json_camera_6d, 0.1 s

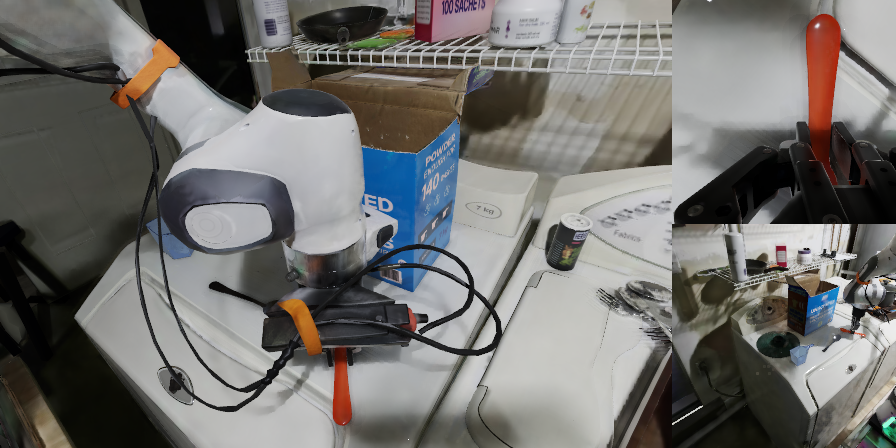R 6 178 492, 9 81 58, -100 8 4, 18. Camera 439, -9 -82 -57
{"arm": {"position": [0.006, 0.178, 0.492], "rotation": [0.011, 0.580, -0.814, -0.996, 0.082, 0.044], "gripper": 0.018}}

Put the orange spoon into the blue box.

{"arm": {"position": [0.009, 0.182, 0.494], "rotation": [0.015, 0.569, -0.822, -0.996, 0.078, 0.035], "gripper": 0.000}}
